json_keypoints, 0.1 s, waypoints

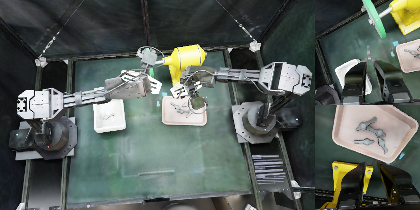R 141 -151 97, -1 -2 -100, -35 94 -1, 24. L 164 49 251, 55 4 -84, -30 -92 -24, 8. Camera -221 -6 1044, 32 -1 -95, -7 -100 -1
{"right": {"points": [142.4, -149.0, 217.0, 148.8, -171.6, 97.3, 133.7, -130.6, 96.7]}, "left": {"points": [98.2, 43.8, 351.4, 159.6, 36.4, 247.7, 167.8, 61.9, 254.4]}}

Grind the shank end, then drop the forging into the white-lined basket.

{"right": {"points": [143.0, -148.3, 216.5, 148.7, -171.6, 96.8, 133.3, -129.9, 96.2]}, "left": {"points": [82.0, 92.2, 341.7, 132.1, 82.0, 232.7, 137.2, 101.2, 235.1]}}
